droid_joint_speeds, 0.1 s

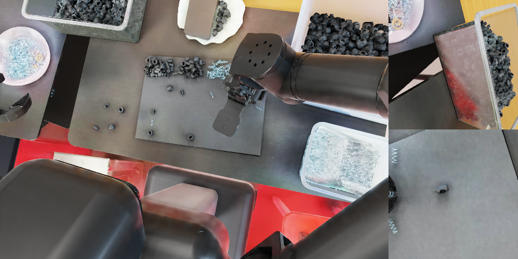R joints 68 -143 -42 -118 5 1 51, 347 -139 22, 0 0 -100, 24 97 0, 5. L joints 37 10 58 -140 7 42 -70, 267 438 127, 76 -32 -57, -39 -92 -1, 94. Camera 181 -170 850, 7 18 -98, 19 -97 -16

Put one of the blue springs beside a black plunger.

[-0.17, 0.07, -0.03, -0.10, -0.08, -0.05, 0.10, 1.00, 0.00, 0.00, 0.00, 0.00, 0.00, 0.00, 0.00, 0.00]
